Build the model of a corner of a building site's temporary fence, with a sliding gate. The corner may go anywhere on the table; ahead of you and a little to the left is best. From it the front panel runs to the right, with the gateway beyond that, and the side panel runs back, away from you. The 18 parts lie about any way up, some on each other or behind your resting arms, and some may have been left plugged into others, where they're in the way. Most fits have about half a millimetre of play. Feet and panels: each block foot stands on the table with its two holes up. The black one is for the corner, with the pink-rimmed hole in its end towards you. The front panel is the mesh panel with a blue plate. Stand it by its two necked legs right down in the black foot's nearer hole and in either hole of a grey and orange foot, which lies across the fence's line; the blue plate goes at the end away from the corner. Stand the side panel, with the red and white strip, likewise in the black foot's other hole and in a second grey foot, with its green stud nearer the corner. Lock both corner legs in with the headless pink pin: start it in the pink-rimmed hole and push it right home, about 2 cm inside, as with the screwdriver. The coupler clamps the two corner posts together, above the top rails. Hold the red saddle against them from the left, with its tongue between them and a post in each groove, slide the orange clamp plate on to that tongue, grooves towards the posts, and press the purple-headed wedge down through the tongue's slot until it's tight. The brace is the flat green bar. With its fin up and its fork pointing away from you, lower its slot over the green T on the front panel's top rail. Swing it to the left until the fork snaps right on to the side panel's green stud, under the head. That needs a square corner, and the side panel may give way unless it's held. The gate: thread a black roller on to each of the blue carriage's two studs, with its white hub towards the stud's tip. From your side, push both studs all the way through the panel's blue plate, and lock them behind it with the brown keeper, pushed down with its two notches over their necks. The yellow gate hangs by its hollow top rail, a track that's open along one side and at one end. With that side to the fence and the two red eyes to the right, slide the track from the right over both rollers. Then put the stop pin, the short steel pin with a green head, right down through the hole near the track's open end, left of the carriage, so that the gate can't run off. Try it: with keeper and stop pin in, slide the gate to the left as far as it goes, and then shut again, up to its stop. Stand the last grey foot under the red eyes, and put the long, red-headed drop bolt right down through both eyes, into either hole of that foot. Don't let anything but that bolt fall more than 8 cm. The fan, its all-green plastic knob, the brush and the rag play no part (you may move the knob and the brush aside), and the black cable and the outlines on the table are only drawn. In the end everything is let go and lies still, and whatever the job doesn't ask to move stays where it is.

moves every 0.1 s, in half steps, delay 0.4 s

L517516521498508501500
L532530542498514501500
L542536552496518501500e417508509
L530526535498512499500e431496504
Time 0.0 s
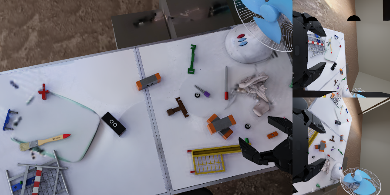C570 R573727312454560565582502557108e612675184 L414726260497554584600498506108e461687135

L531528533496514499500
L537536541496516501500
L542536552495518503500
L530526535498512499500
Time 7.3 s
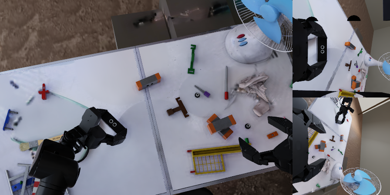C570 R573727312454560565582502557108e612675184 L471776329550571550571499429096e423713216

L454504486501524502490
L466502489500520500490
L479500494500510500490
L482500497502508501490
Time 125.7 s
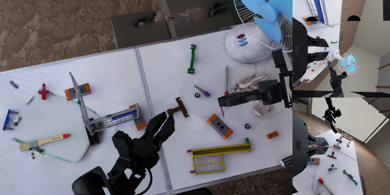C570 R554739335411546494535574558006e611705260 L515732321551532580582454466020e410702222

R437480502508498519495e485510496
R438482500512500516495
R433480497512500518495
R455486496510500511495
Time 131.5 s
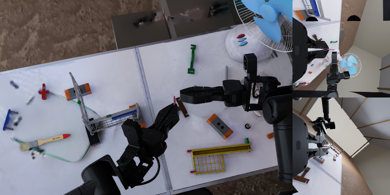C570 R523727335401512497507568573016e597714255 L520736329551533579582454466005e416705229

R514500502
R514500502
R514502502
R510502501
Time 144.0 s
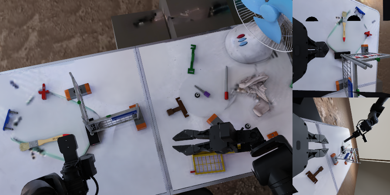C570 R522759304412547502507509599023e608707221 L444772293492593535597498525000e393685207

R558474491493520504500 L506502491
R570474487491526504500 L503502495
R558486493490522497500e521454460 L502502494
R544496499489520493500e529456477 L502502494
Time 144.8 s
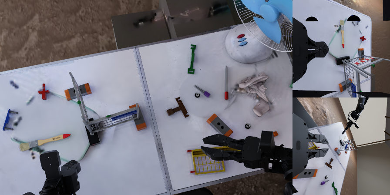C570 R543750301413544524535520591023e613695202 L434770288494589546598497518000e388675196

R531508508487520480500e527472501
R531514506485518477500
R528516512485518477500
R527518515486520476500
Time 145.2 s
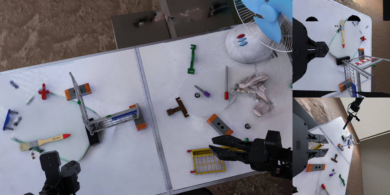C570 R550751302421553531548523584023e615690199 L434770288494589545598497518000e388675196

R523514521488520474500
R523514521488520476500e500532539
R522512520487520478500e495540544
R523514516489520479500
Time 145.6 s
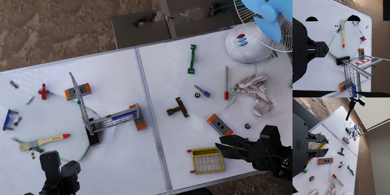C570 R557755304436569535564523573023e618688201 L434770288494589545598497518000e388675196

R520510518490518483500
R519512513491520485500
R523510514495520486500
R521510508494518490500e472530521
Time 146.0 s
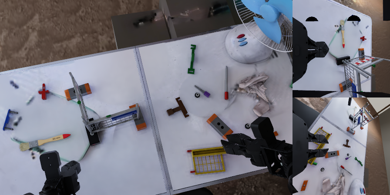C570 R564760307456582535579517559023e617695208 L434770288494589545598497518000e388675196

R525510507494518492500e474526520
R531510508494520490500
R538514504496526491500
R553514502498526491500
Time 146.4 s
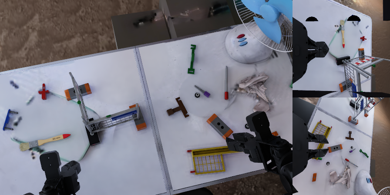C570 R570763309471589535588510547023e610703214 L434770288494589545598497518000e388675196

R546516498498524493500
R526510496499514498500
R519508497498512499500
R524506496499512498500
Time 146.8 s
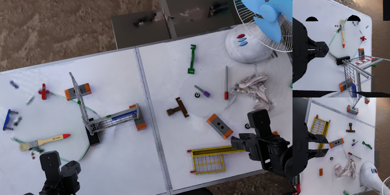C570 R577766310483592536594505533023e608706217 L434770288494589545598497518000e388675196

R522508495499512498500e508492494
R519506499501510498500e518488494
R522508494499508498500
R516506494499506498500
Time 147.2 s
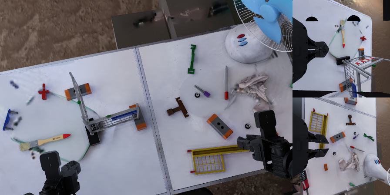C570 R583768310489592537597502522023e605707215 L434770288494589545598497518000e388675196

R512506495499506498500
R512504495498506499500e523484498
R513504497498506499500e533478499
R516506494
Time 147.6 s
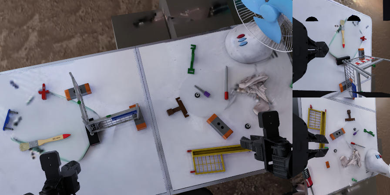C570 R586769310493592538599501516023e607706214 L434770288494589545598497518000e388675196

R504506493
R501502496e508492494
R501502496
R502502494
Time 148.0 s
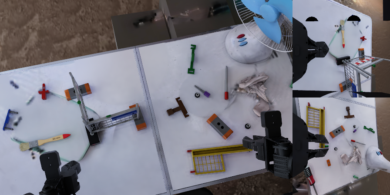C570 R588769310495593537599500512023e609704214 L434770288494589545598497518000e388675196

R500504494
R499502496
hold
hold
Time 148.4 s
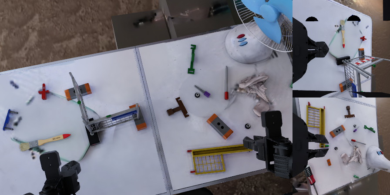C570 R589769310495593537599500512023e611703214 L434770288494589545598497518000e388675196

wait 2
R499516504
R499526510
R498528508e533478509
R497518505e535476507
R501520498
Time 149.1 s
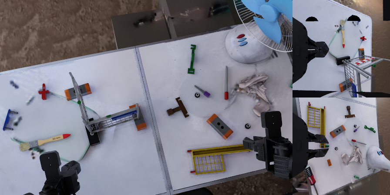C570 R589770310495593537599500512023e611703214 L434770288494589545598497518000e388675196

R500518500
R499514502
R499510502
R497510503e515490506
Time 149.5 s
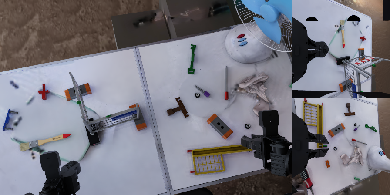C570 R588774312495593537599500512023e615701216 L434770288494589545598497518000e388675196

R498510506e515490506
R501514502
R500510500
R498504501500500500476
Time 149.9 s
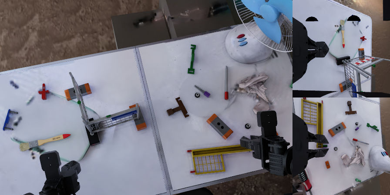C570 R588776312495593537599500512023e616700217 L434770288494589545598497518000e388675196

R499500504502500501476
R499500502502500501484
R500500500500500500490
R498500499500500500489
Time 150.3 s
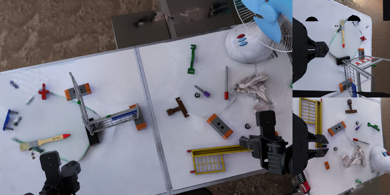C570 R588778312496593536599500512020e618699218 L434770288494589545598497518000e388675196

R498500499500498500489
hold
hold
hold
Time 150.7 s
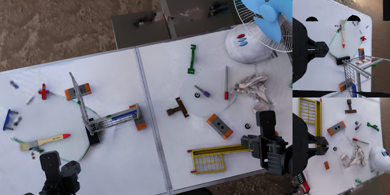C570 R588778313496593537599500512011e618699218 L434770288494589545598497518000e388675196

hold
R499500504
R498500508
R499500512
R499500512
R498500516
R497500520
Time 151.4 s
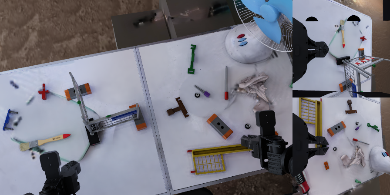C570 R588778313495593537599500513011e618699218 L434770288494589545598497518000e388675196

R496500522
R497500518
R498500514
R496500514
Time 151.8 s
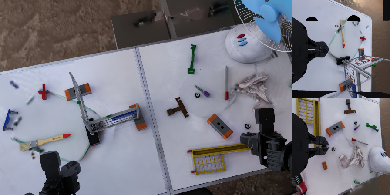C570 R588778315495593537599500513012e618700220 L434770288494589545598497518000e388675196

R496500514
R496500514e508498517
R496500514e510496517
R500500508
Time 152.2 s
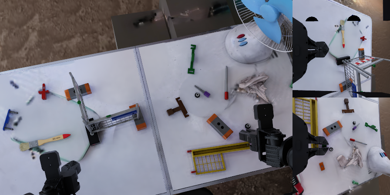C570 R587778318495593537599500513012e617701223 L434770288494589545598497518000e388675196

R499500504
hold
hold
R501496502512502501490
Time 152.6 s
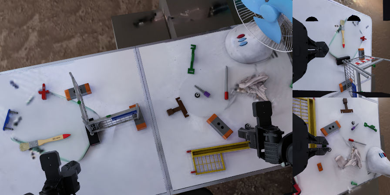C570 R587778320495593537599500513012e618701226 L434770288494589545598497518000e388675196

R501492504522502504490
R497494489522500504490
R499496487522500504490
R498498491514500502490
R499502496506500502490
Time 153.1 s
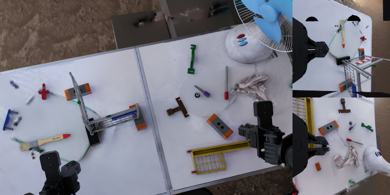C570 R587777323495590543599500512012e619700223 L434770288494589545598497518000e388675196

R497496505
R498498506
R500500508
R501498513
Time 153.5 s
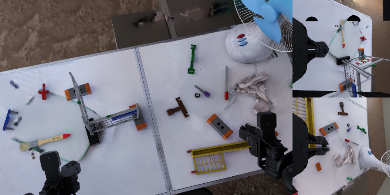C570 R586776322493584555599500512012e619696213 L434770288494589545598497518000e388675196

R501498511
R500498506
hold
hold
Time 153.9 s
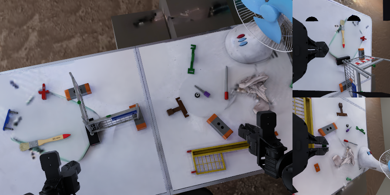C570 R586776323493583555599501512012e619696214 L434770288494589545598497518000e388675196

hold
R502488501 L476488488508506500500
R502476501 L452476477516512502500
R503466503 L435472466518512503500
R504478501 L461480477512508501500
R475480493501488498490 L481494487
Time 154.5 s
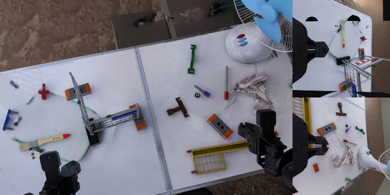C570 R586775324493583555599501512012e619696215 L434769288495588547599497517000e388674194

R447478482501476498490
R429480477501468498490
R429488473499468498490
R440490478498474499490
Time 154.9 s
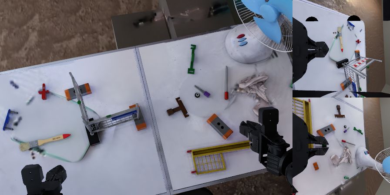C570 R585771324492583555599501513012e620695215 L424765283497583555599497510000e386663186

R439490480498474499490
R433488478499472498490
R437488481500474500490
R438486484500474500490
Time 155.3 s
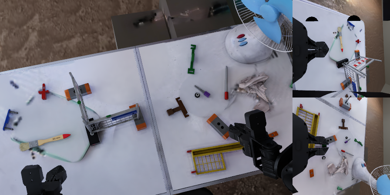C570 R572767320482583553595500532012e624693218 L425765283497583556599497510000e386663186

R433486480501470498490
R436486483500474500490
R436488483500474500490
R430486482500470500490
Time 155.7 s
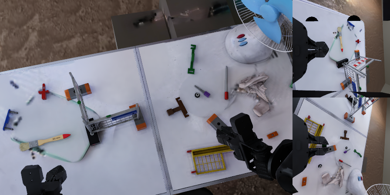C570 R561765316474584548587499549012e627691224 L425765283497583556599497510000e386663186

R438486484500474500490
R438486484500474500490e493514544
R431486480500470500490
R438486486502474501490
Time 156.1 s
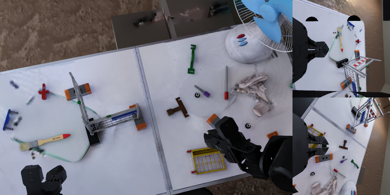C570 R548763312466585541576499564012e628692232 L425765283497583556599497510000e386663186

R438490486502474501490
R430496482500470500490
R440498486501474498490
R440502486502476499490
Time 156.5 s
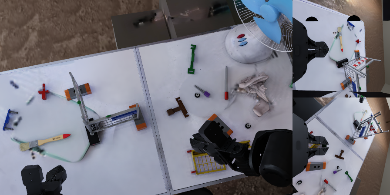C570 R536761308459585534563499578012e627694242 L425765283497583556599497510000e386663186

R432508482500472500490
R439510482500474500490
R441510487501474498490
R435514481500472500490
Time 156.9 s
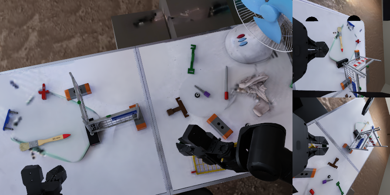C570 R524761304455585526547498588012e623696253 L425765283497583556599497510000e386663186

R438510486500474500490
R439512482500474500490
R432512482500472500490
R439512482500474500490
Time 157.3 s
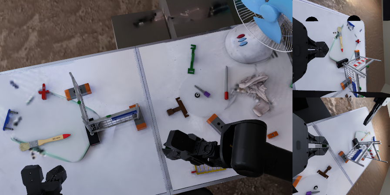C570 R512763300451586517530499595012e617699263 L425765283497583556599497510000e386663186

R438510486500474500490
R432512482501472498490
R436510485500474500490
R436510483500474500490
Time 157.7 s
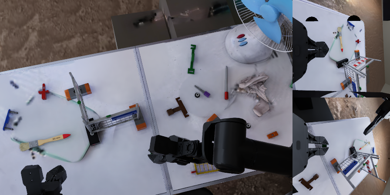C570 R499766296449586506512499599012e609700273 L425765283497583556599497510000e386663186

R440514484502474499490
R441510482502476501490
R465506491500486500490
R472506495500488500490
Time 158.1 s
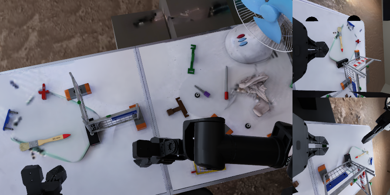C570 R487769293450586496493500600012e598701282 L425765283497583556599497510000e386663186

R470506494500488500490
R469506492500488500490
R475504493500490500490
R481504495500492500490
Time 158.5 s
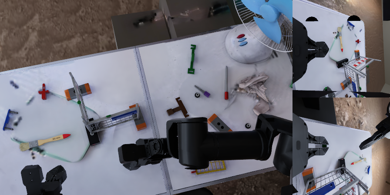C570 R478771290451586490480500598012e590700288 L425765283497583556599497510000e386663186

R485502496500494500490
R486502496500494500490
R486502496
R486502496500494500490
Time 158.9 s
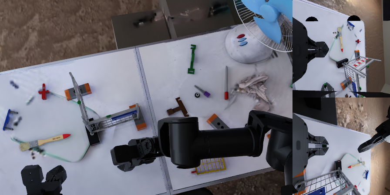C570 R473772288452586486472500596012e585699290 L425765283497583556599497510000e386663186

R487500494500494500490
R488500499
R492500498
hold
